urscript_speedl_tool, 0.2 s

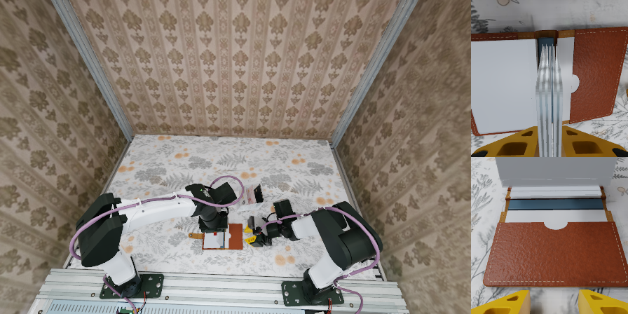R 57 823 296, -88 48 -2, -2 1 100, 30. L -53 763 297, 19 98 -1, 98 -19 0, 10. Camera 837, 1 76 65, 100 -1 0

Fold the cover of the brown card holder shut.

speedl(in_tool([0.000, 0.000, 0.000, 0.00, 0.00, 0.00]), a=5) # right
rq_move(174) # right
speedl(in_tool([-0.001, 0.008, -0.026, 0.00, 0.00, 0.00]), a=5) # left
rq_move(239) # left
